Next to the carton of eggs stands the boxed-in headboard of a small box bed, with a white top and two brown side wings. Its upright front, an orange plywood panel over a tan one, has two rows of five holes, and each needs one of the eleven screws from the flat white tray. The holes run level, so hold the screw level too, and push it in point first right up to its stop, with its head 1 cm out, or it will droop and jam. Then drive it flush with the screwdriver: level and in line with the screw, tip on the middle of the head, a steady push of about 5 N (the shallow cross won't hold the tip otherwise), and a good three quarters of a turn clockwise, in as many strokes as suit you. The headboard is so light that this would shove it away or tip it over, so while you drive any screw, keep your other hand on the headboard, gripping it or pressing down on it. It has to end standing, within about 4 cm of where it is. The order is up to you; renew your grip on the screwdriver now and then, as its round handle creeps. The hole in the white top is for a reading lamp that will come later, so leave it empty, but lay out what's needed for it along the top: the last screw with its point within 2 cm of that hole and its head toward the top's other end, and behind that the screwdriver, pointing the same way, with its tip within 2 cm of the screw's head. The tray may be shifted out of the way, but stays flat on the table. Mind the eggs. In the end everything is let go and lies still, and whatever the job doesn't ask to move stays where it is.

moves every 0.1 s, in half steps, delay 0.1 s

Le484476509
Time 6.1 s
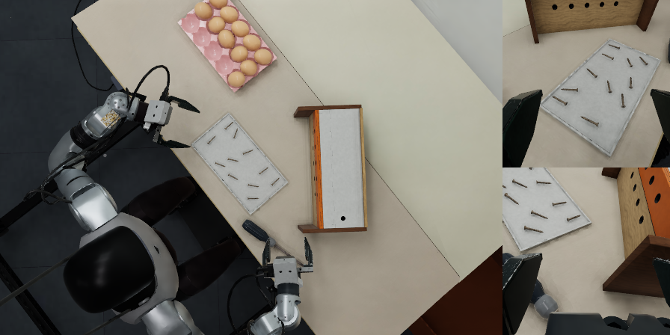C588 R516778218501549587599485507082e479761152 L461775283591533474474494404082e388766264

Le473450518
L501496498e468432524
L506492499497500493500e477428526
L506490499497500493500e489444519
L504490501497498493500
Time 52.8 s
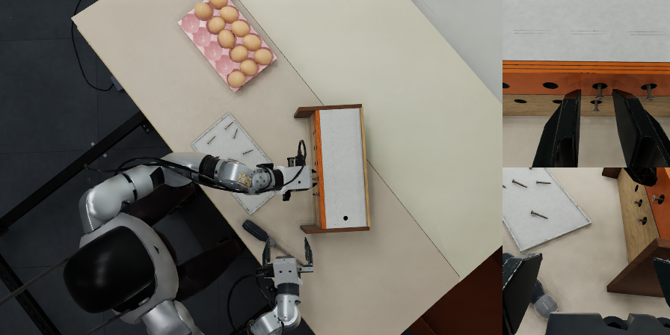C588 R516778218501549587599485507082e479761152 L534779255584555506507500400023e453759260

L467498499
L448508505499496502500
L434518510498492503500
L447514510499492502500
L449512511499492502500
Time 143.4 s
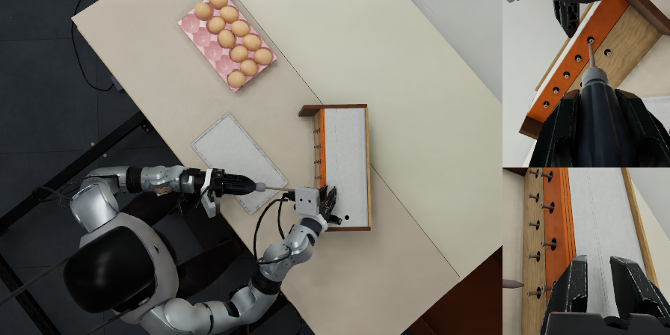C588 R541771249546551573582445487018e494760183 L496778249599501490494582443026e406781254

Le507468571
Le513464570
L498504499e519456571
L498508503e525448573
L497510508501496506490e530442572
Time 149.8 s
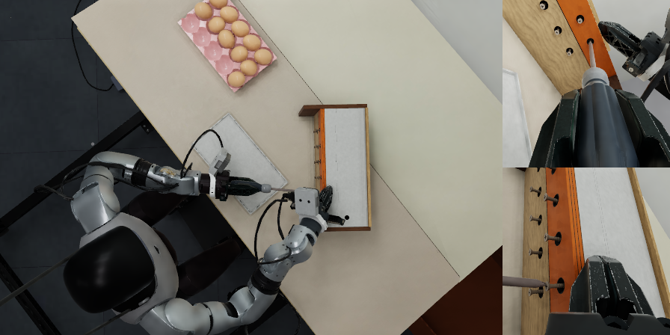C588 R542774249546550573581443488000e493761183 L500779249600501492497409458026e410779262

R491528496495500511500
R491528496496500509500
R491528496496500509500
R491528496496500509500
R489528495493500510500
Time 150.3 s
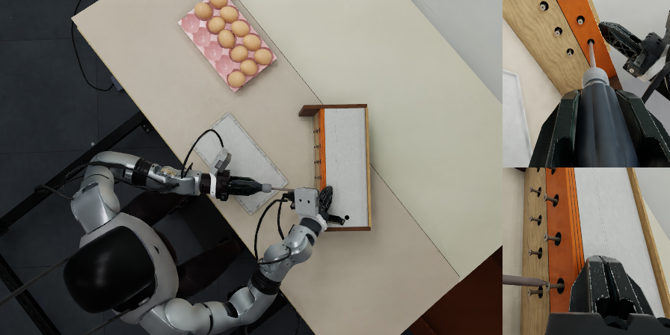C588 R542774249546550573581443488000e493762183 L500779249600501493498410458026e410779262

R489530495493500510500
R489530495495500511500
R492528494495502511500
R492528494495502511500
R492530494495500511500
R491530496495500511500
R489528495494500508500
R489528495494500508500
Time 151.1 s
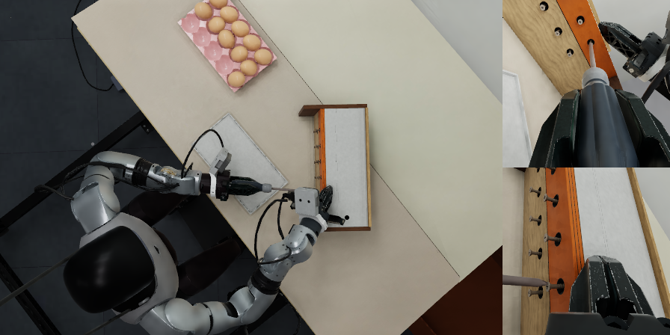C588 R542774249546550573581443488000e493762183 L500779249600501493498410457026e410779262

R489528495496500509500
R492530494495502511500
R493530493495502511500 L499500502
R490532493493502510500 L498498503
R490530493493500510500 L494498501
R492530494495502511500 L493496500
R490530493495500511500 L491498499
R490530493495500511500 L492500497
R490530493493500510500 L494500498
R492530494493500510500 L496500499
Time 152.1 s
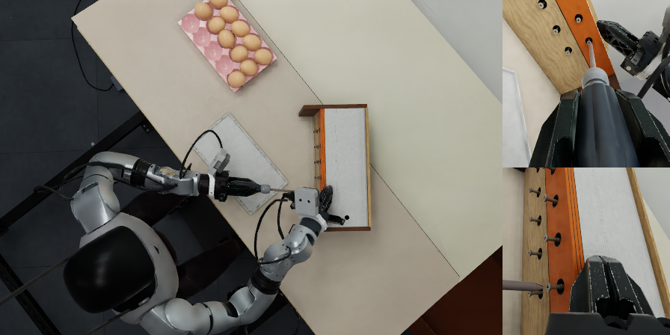C588 R542774249546550573581443487000e493762183 L499779248600501492497409458026e409779262

R490530493493500510500
R490530493495500511500
R490528493495500511500
R492530494493500510500
R490530493493500510500
R490528493493500510500
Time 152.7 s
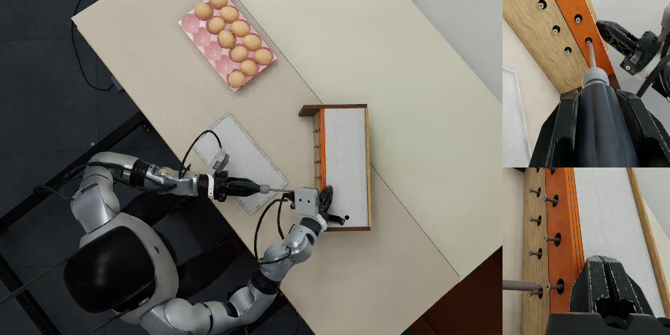C588 R542774249546550573581443487000e493762183 L499779248600500492497409458026e409779261

R489528495495500511500
R490530493495500511500
R492530494493500510500
R490530493493500510500
R490528493493500510500
R490530493495500511500 L503502502
R492534494495500511500 L508504503
R492532494493500510500 L508502503
R490532493493500510500 L507500500
R490532493493502510500 L504498498
R490532493495500511500
R490532493495502511500 L504498498
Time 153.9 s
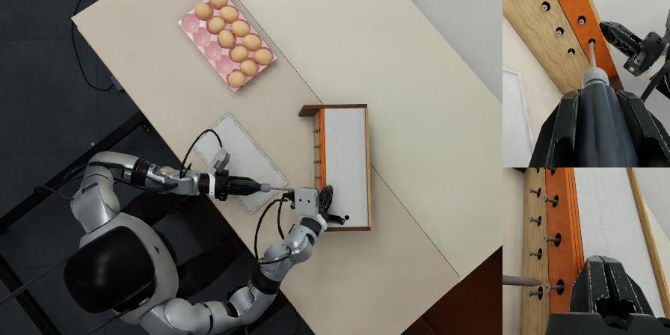C588 R542774249546550574581443487000e493762183 L499779249600501493498410457026e409779262

R490532493495500511500 L504498498
R490532493493500510500 L504500498
R490532493493500510500 L503500499
R490532493493500510500
R490532493495500511500
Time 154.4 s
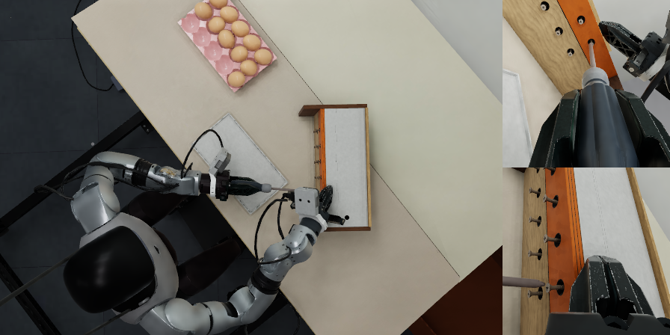C588 R542774249546550574581443487000e493762183 L500779249600501493498410458026e410779262

R490532493495500511500
R490530493493500510500
R490532493493502510500
R490532493493502510500
R490532493495502511500
R490532493495500511500
R490532493495500511500
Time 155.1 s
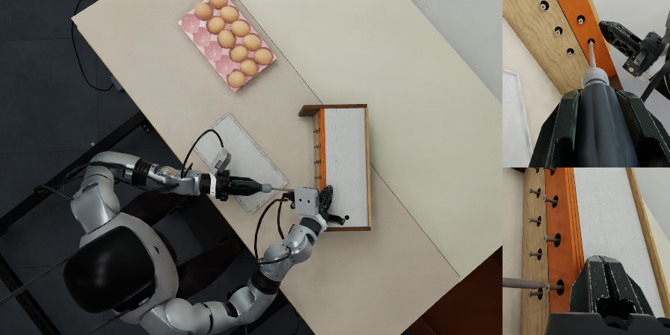C588 R542774249546549574581443487000e493762183 L500779249600501492498409458026e410779262

R490532493493500510500
R490532493493500510500
R490532493493500510500
R490532493493500510500
R490532493495500511500 L501498498
R490532493495500511500
R490532493493500510500
R490532493492500512500
R490532493492500512500
R490532493493500510500
R490532493493500510500
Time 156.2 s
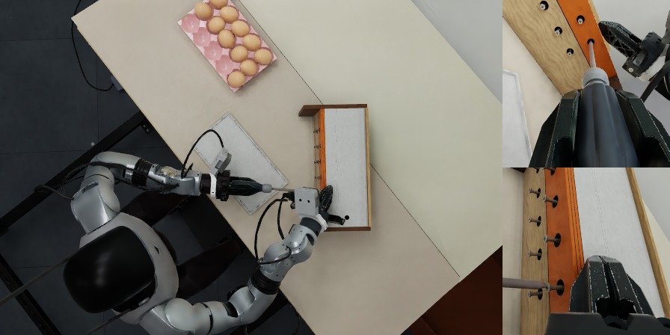C588 R542774249546549574581443487000e493762183 L500779249600501493498409458026e410779262

R490530493493500510500
R490532493495500511500
R490532493493500510500
R490532493493500510500
R490532493493500510500
R490532493493500510500
R490532493493500510500
R490532493493500510500
R490532493495500511500
R490532493495500511500
R490530493493502510500 L501500498516500499490
R490532493493502510500 L501500498531500497490
R490532493493502510500 L502498501555500494490
R490532493494500513500 L502498501571500493490
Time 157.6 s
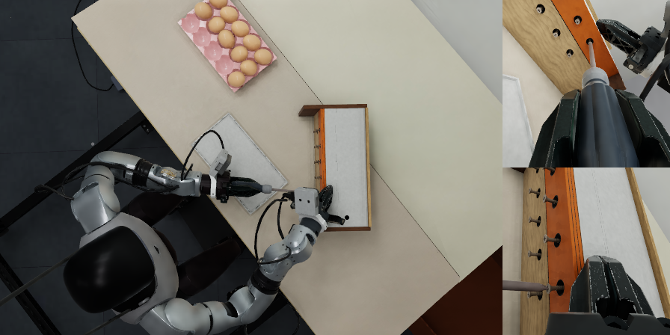C588 R542774249546549574581443487000e493762183 L500779248600501492497415448026e410778262

R490534493494500513500 L503500499586498492490
R490532493492500512500 L503500499594498490490
R490532493493500510500 L502500501602498490490
R490530493493500510500 L502500501604498490490
R490530493493500510500 L503500502604498490490
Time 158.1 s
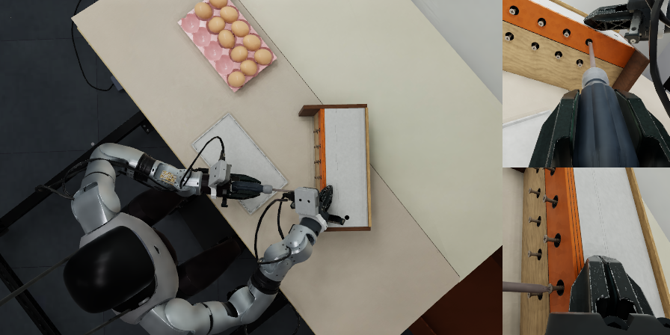C588 R542774249546549574581443487000e493762183 L501779248600500492492467406026e412776267

R490532493493500510500 L502500504602496490490
R490532493493500510500 L504500505599496491490
R490532493493500510500 L502500504594498490490
R490532493493500510500 L502498504592498491490
R490532493493500510500 L502498504587498490490
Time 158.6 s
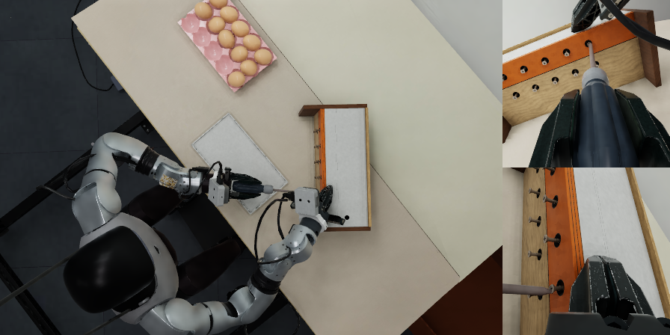C588 R542774249546549574581443487000e493762183 L501779248599499490491541409026e415771272

R490532493493500510500 L502498504583498492490
R490532493493500510500 L503498507582496491490
R490532493495500511500 L500502510579494491490
R490532493493500510500 L500500510576494492490
R490530493493500510500 L500500510573496492490
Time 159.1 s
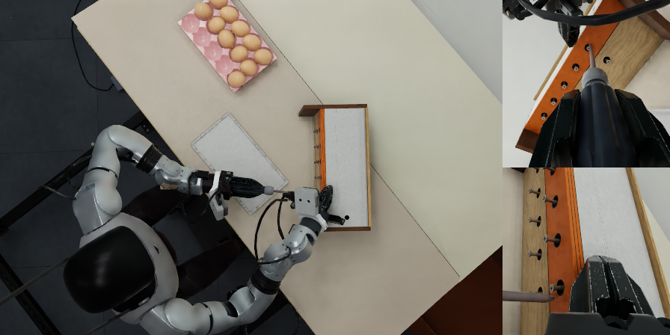C588 R542774249546549574581443487000e493762183 L501779248599500488494586450026e418768275

R490532493493500510500 L500500510572496491490
R490532493493500510500 L502500511566496492490
R490532493493500510500 L502500511559494492490
R490532493493500510500 L503498514548494494490
R490532493493500510500 L503498514538494495490
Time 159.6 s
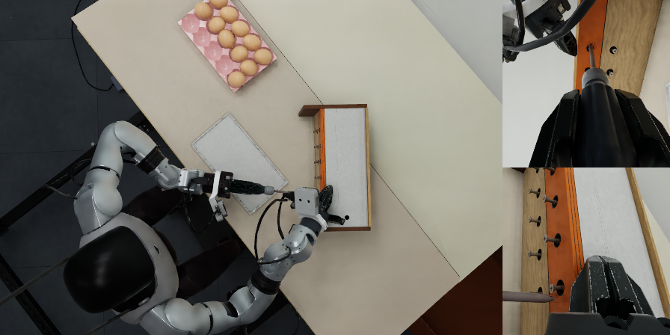C588 R542774249546549574581443487000e493762183 L501779248599501488499600496026e421765277

R490530493493500510500 L498496510522496496490
R490532493495500511500 L490498510511496498490
R490532493495500511500 L492496509458500500490
R490530493493500510500 L495496511411500506490
R490532493493500510500 L501494513379500509490
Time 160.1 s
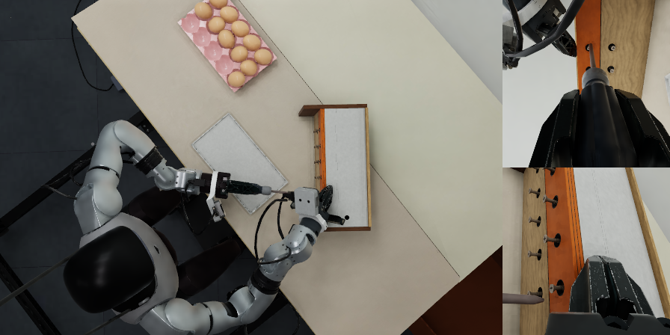C588 R542774249546549574581443487000e493762183 L500780247599501487498600494026e420765277

R490532493493500510500 L503486517374496510490
R490530493493500510500 L505486518371494510490
R490532493493500510500 L504486515369494509490
R490532493493500510500 L506488516369494509490
R490532493493500510500 L503490517369496509490
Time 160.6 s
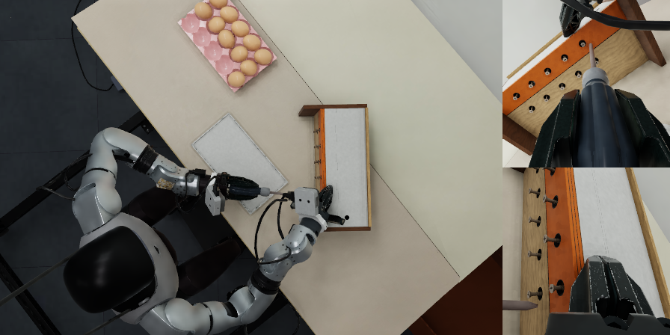C588 R542774249546549574581443487000e493762183 L499780247599501488490551415026e415770273

R490532493492500512500 L503490517369496509490
R490532493493500510500 L503492517369496509490
R490532493493500510500 L503494517371496510490
R490530493493500510500 L503496517370498512490
R490532493495500511500 L503496514370498512490
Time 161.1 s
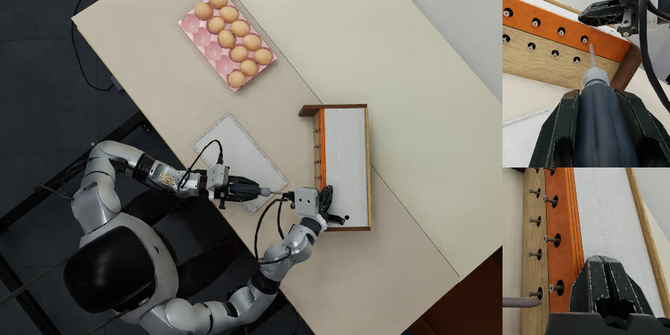C588 R542774249546549574581443487000e493762183 L499779247600500491492456411026e412775267

R490532493495500511500 L502496511368498511490
R490530493493500510500 L502498511415498507490
R490532493493500510500 L500498510459498503490
R490532493493500510500 L499500504490500500490
R490532493493500510500
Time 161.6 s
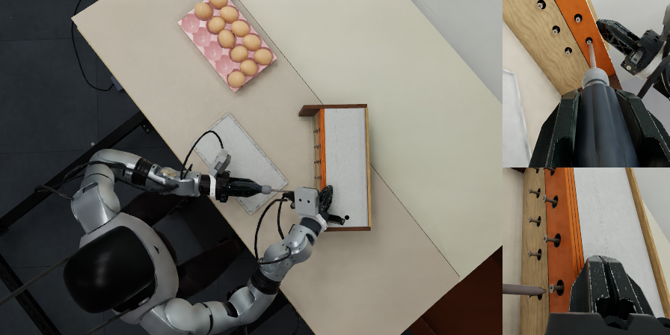C588 R542774249546549574581443487000e493762183 L500779248600501492497410457026e410778263

R490532493493500510500
R490532493492500512500 L498502503
R490530493495500511500
R490532493493500510500
R490530493493500510500
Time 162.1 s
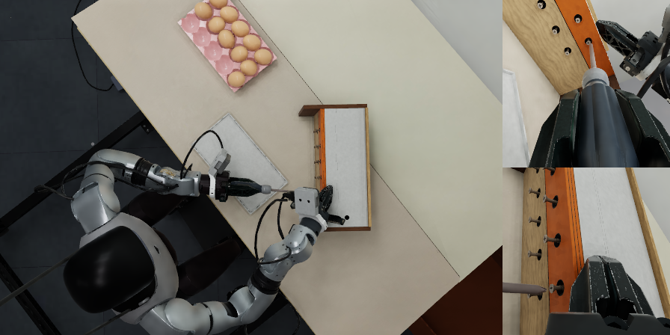C588 R542774249546549574581443487000e493762183 L500779248600500492497409458026e410778263

R490532493493500510500
R490532493493500510500
R490530493493500510500
R490532493493500510500
R490532493495500511500 L503502499501502503490
R490532493493500510500 L507504500501506503490
R490532493493500510500 L507502500
R490532493493502510500 L505502503
R490532493493502510500
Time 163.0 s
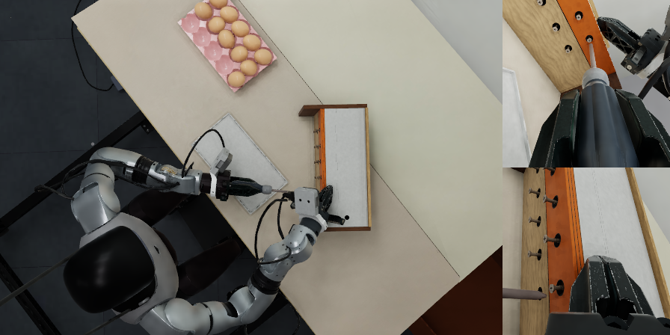C588 R542774249546549574581443487000e493762183 L500779248599501490497409458026e411777264

R490532493495500511500
R490532493494500513500
R490532493494500513500 L503500502
R490532493493500510500 L504500501
R490530493493500510500 L504500501
R490532493493500510500 L503500499516500499490
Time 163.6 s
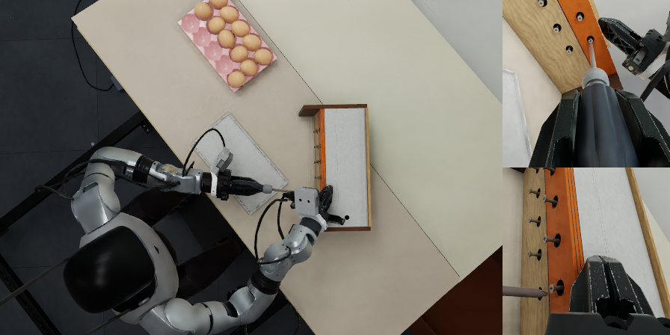C588 R542774249546549574581443487000e493762183 L501779249599502490497409458026e411777264

R490532493493500510500 L503500499531500497490
R490530493493500510500 L502500497557500495490
R490532493493500510500 L501502498569498495490
R490532493493500510500 L501500498586498492490
R490532493493500510500 L501500498596498491490
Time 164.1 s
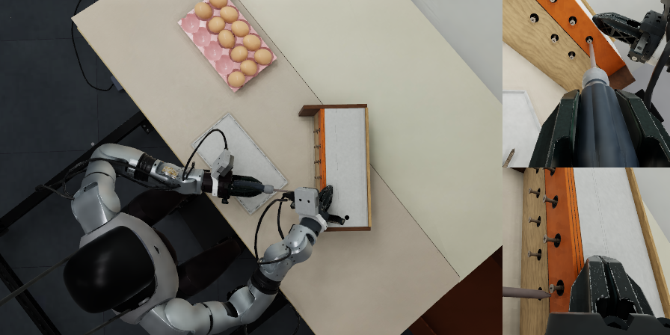C588 R542774249546549574581443487000e493762183 L501779249599502489494429430026e412776266

R490532493495500511500 L502502501602498490490
R490532493495500511500 L500502500603498491490
R490532493493500510500 L502502501604496490490
R490532493492500512500 L502500501603496489490e510486514
R490532493492500512500 L501500498598498488490
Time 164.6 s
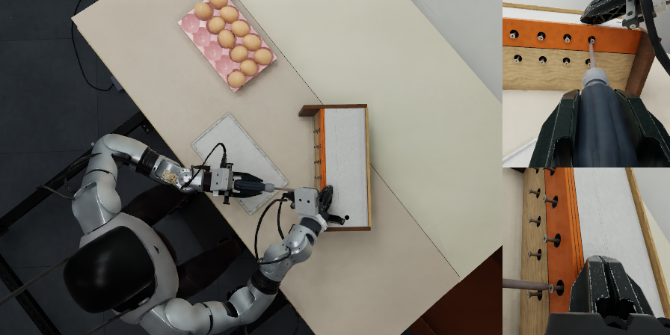C588 R542774249546549574581443487000e493762183 L502779249600503491491498400026e415772271

R490532493492500512500 L501498503594498490490
R490532493493500510500 L502496501592498491490
R490532493493500510500 L500496500587498490490
R490530493493500510500 L500498500584498490490
R490532493493500510500 L499498502583498489490
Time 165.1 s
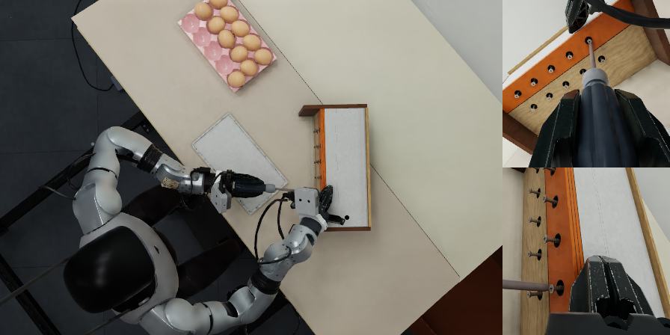C588 R542774249546549574581443487000e493762183 L502779249600503491491563423026e418768275

R490532493493500510500 L501496503578498489490
R490532493493500510500 L501496503576498489490
R490532493493500510500 L501496503573498490490
R490532493493500510500 L499496502572498491490
R490532493493500510500 L501496503565498491490
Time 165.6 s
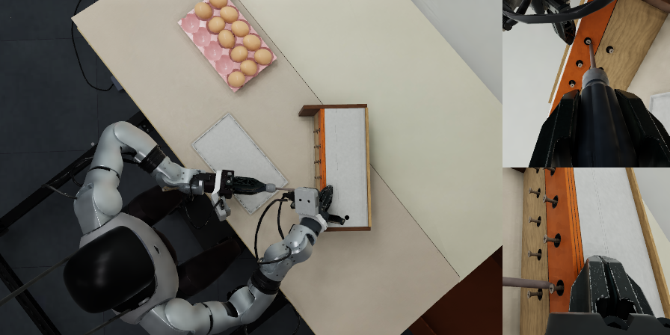C588 R542774249546549574581443487000e493762183 L502780249600503491495595470026e422765277

R490532493493500510500 L501494503558498489490
R490532493493500510500 L501494503547498491490
R490532493493500510500 L501494503537498492490
R490532493493500510500 L496494502522498493490
R490532493493500510500 L490494500511500495490
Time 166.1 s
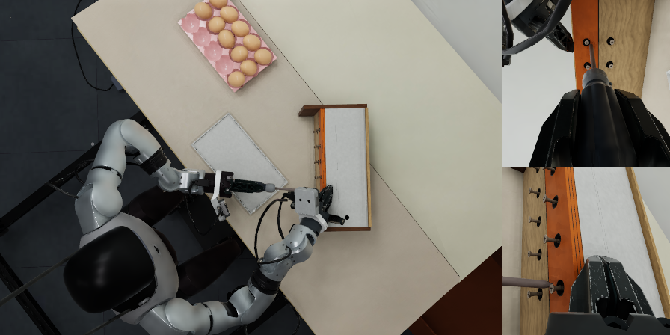C588 R542774249546549574581443487000e493762183 L502780249600503492498600505026e424763278

R490532493493500510500 L491492499503500495490
R490532493493500510500 L493492500457502499490
R490532493493500510500 L497492501410504503490
R490532493493500510500 L499488502379502506490
R490530493493500510500 L505480503371498503490
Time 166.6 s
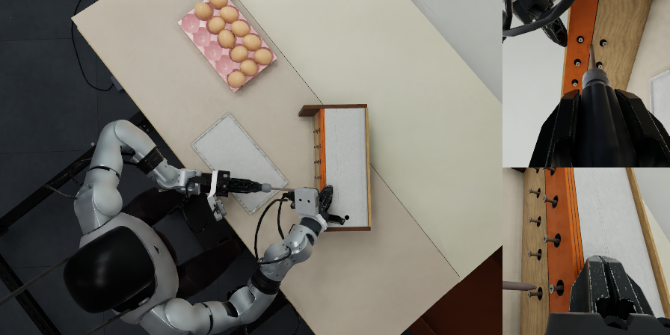C588 R542774249546549574581443487000e493762183 L500781249599504491493597476026e421765277

R490532493493500510500 L504480508370496505490
R490530493493500510500 L505480506369496507490
R490532493493500510500 L504480508369496507490
R490532493493500510500 L506484509369496507490
R490532493493500510500 L505486511369496507490
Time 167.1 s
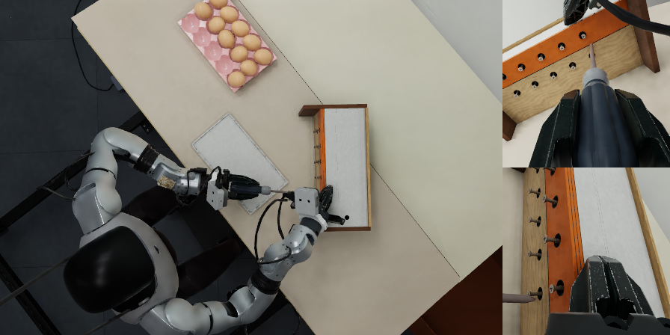C588 R542774249546549574581443487000e493762183 L500781248599504490489533406026e415770273

R490532493493500510500 L505486511371498508490
R490532493493500510500 L505488511371496508490
R490532493493500510500 L503490509369496509490
R490532493493500510500 L502492511368496511490
R490532493493500510500 L500492510368498511490
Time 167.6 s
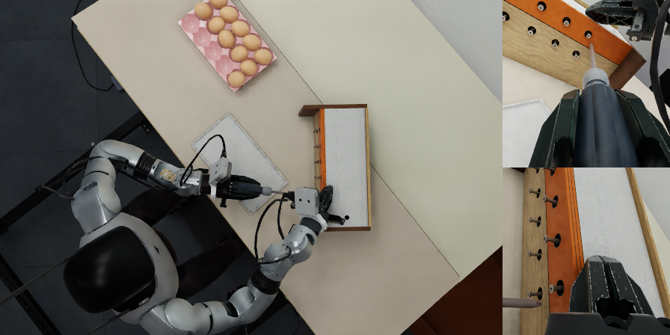C588 R542774249546549574581443487000e493762183 L500780248599503489493439421026e412775268

R490532493493500510500 L501492506413498506490
R490532493493500510500 L501494503460500502490
R490532493493500510500 L501496498491500499490
R490532493495500511500
R490532493493500510500
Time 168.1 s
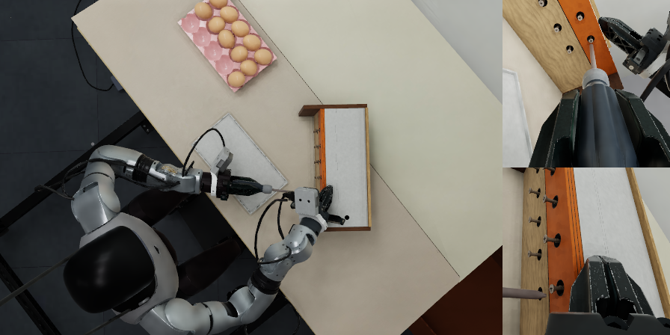C588 R542774249546549574581443487000e493762183 L500779249599502490497410457026e411777265

R490530493493500510500
R490532493493500510500
R490532493493500510500
R490530493493500510500
R490532493493502510500
R490532493493500510500
R490532493495500511500
R490532493494500513500
R490532493493500510500 L499500502500496500490
R490532493493500510500 L501502503498492499490
R490530493493500510500 L501502503500494500490
R490532493493500510500
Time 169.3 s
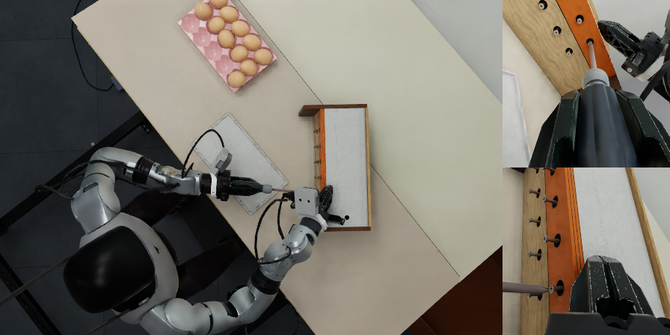C588 R542774249546549574581443487000e493762183 L500779249600501492497409458026e411777264

R490532493493500510500 L500504500
R490532493493500510500
R490532493493500510500
R490532493495500511500
R490532493495500511500
R490532493493500510500 L502500501
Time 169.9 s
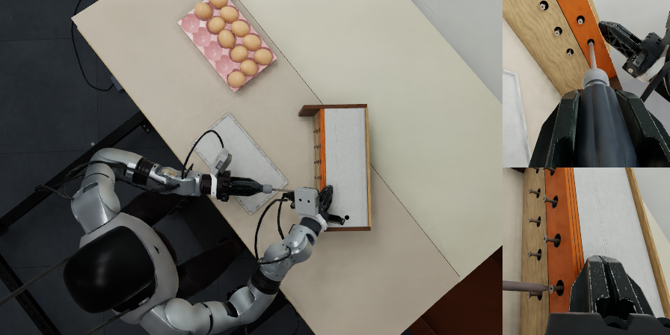C588 R542774249546549574581443487000e493762183 L500779249600501493498409458026e411778264

R490532493492502512500
R490532493492502512500 L503500499
R490532493493500510500
R490532493495500511500
R490532493495500511500
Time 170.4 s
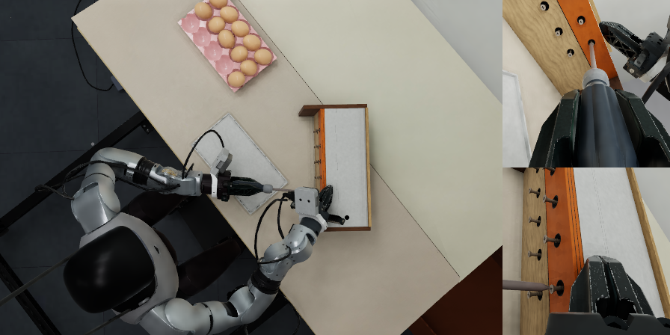C588 R542774250546549574581443487000e493762183 L501779249600502493498409458026e411778264

R490532493495500511500
R490532493493500510500
R490532493493500510500
R490532493493500510500
R490532493495500511500
R490532493495500511500
R490532493493500510500
R490532493492500512500
R490532493492502512500
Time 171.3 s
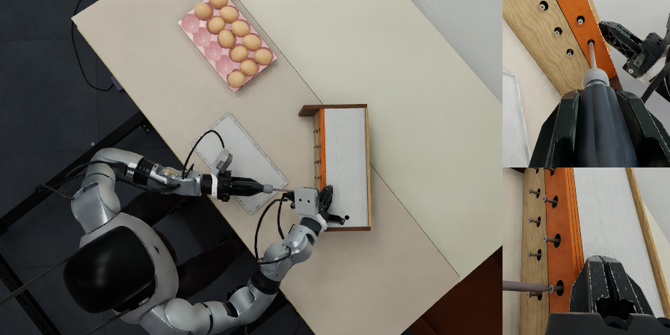C588 R542774250546549574581443487000e493762183 L501779249600501493498409458026e411778264

R490532493493502510500
R490532493495500511500
R490532493495500511500
R488532492495500511500 L502500501
R490532493493500510500 L502502501
R490532493493500510500 L502502501516500499490
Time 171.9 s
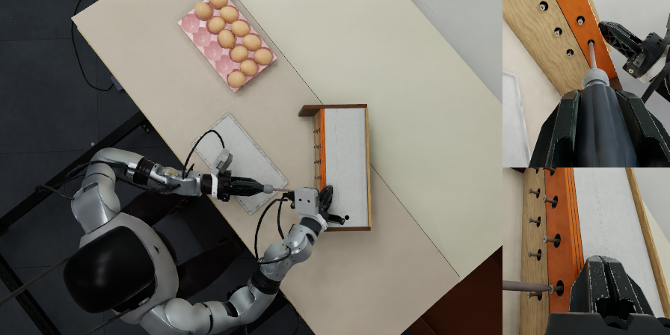C588 R542774250546549574581443487000e493762183 L501779249600501493498409458026e412778264

R491532492492502512500 L502500501531500497490
R490532493493500510500 L503500499555500494490
R488532492494500513500 L501500498569498492490
R488532492495500511500 L501500498586498492490
R490532493493500510500 L503500499596498491490
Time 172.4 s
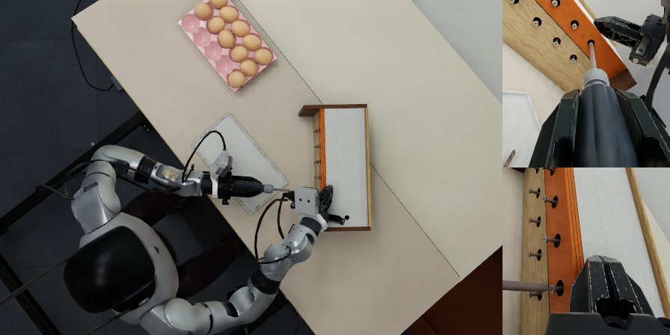C588 R542774250546549574581443487000e493762183 L501779249600500493495429430026e413776266

R491532492493500510500 L503500499602500490490
R491534492492502512500 L503500499602500490490
R488532492493500510500 L502500501602498490490
R491532492493500510500 L502500501604496490490
R491532492494500513500 L503500502600498489490
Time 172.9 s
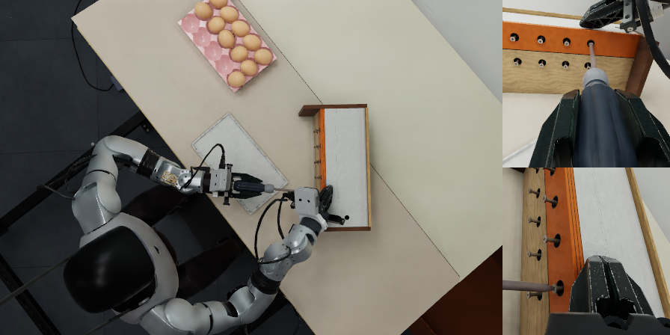C588 R542774250546549574581443487000e493762183 L502779249600499492492497400026e415773270

R491534492494502513500 L503498502594498490490
R488532492493500510500 L502498501589498491490
R488532492493500510500 L502498501586498492490
R490532493493500510500 L502498501583498492490
R491534492492502512500 L502498501582498491490
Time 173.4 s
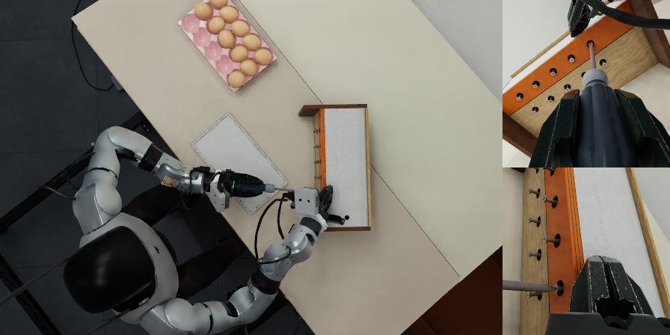C588 R542774250546549574581443487000e493762183 L502779249599498490493563423026e418768275

R491534492494502513500 L502498501579498491490
R490532490494500513500 L503498502576498492490
R491532492495500511500 L502496504573498492490
R488532492493500510500 L502496504571500493490
R488532492493500510500 L502496504563498493490
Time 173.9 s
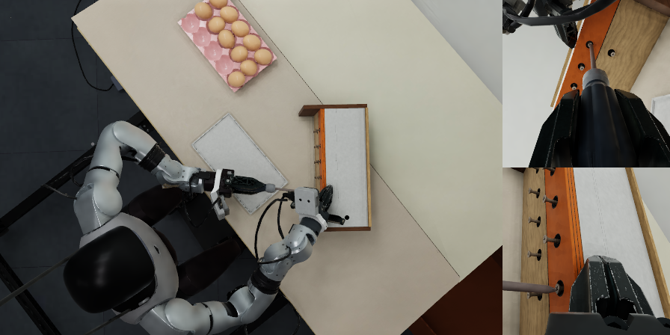C588 R542774250546549574581443487000e493762183 L502779249599500488497595470026e421765277

R488532492492500512500 L502496504556498493490
R491534492492502512500 L501496506546496493490
R492534490492502512500 L501496506536498493490
R491534492492502512500 L495496507521498495490
R491534492494500513500 L491494506511498495490
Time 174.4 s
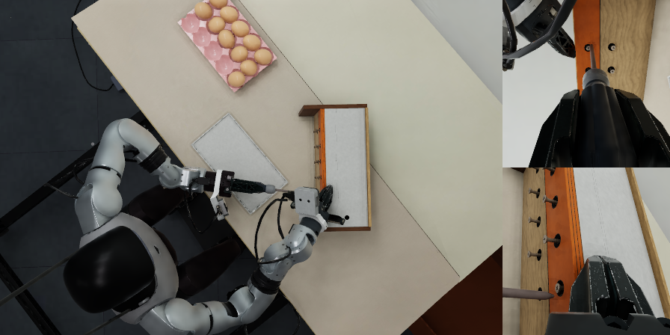C588 R542774250546549574581443487000e493762183 L502780248599501487500600505026e423763278

R491534492494500513500 L490494508505498496490
R488532492493500510500 L493494507457500502490
R488532492493500510500 L495496507411502506490
R490532493493500510500 L500492507377500509490
R491534492492502512500 L504484512371496508490
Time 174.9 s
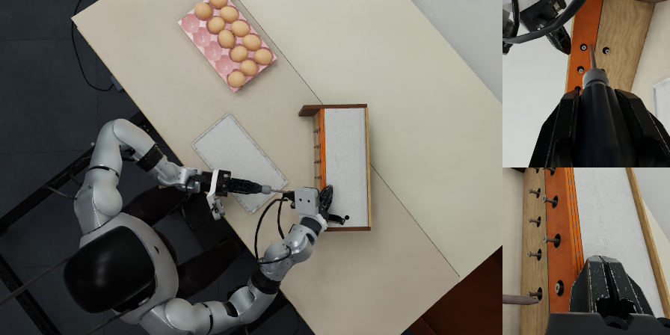C588 R542774250546549574581443487000e493762183 L500781248599501486495597476026e420764278

R491534492492502512500 L505482513369494509490
R488532492495500511500 L505482511369496509490
R491532492495500511500 L504484512369496509490
R491532492495502511500 L504486512368496508490
R491534492492502512500 L505488513368496508490
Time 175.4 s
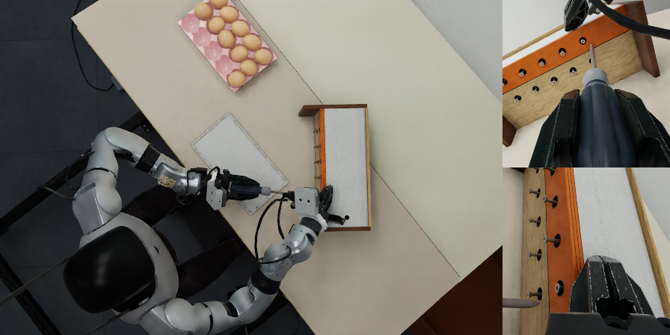C588 R542774250546549574581443487000e493762183 L500781247599500489490534406026e416770273

R488532492493500510500 L505488513369496509490
R490532490493502510500 L503490517368498511490
R491532492495502511500 L503492514368498511490
R491534492492502512500 L502492511368498511490
R491534492492500512500 L500492510368498511490
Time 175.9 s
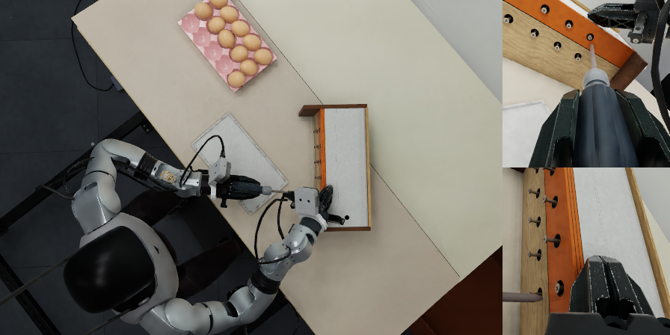C588 R542774250547549574581443487000e493762183 L500780248600501492494439421026e413775268

R491534492492500512500 L499494509415498507490
R488532492495500511500 L501494506460498502490
R488532492493500510500 L501496503491500499490
R490532493493500510500 L499496502
R491534492492502512500
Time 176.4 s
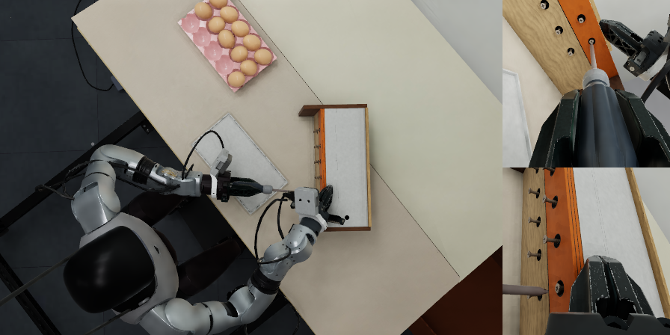C588 R542774250547549574581443487000e493762183 L500779248600501493498410457026e412777265

R491534492492500512500
R488532492494500513500
R488532492495500511500
R490532493493500510500
R491532492492500512500
R491532492492500512500
R488532492493500510500
R488532492493500510500
R491532492493500510500
R491534492492502512500 L503500499
R491534492492500512500 L506500499499498502490
R491532492493500510500 L508500498
R488532492495500511500 L510500500
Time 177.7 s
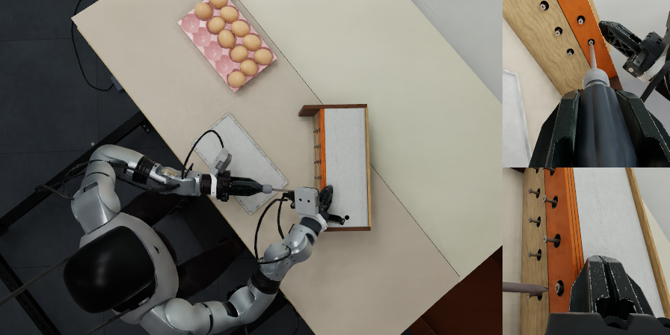C588 R542774250546549574581443487000e493762183 L501779249600501493498409458026e412777265

R490530493493500510500 L509500501
R490532493492500512500 L506502502
R491534492492502512500
R490532493495500511500
R488532492495500511500
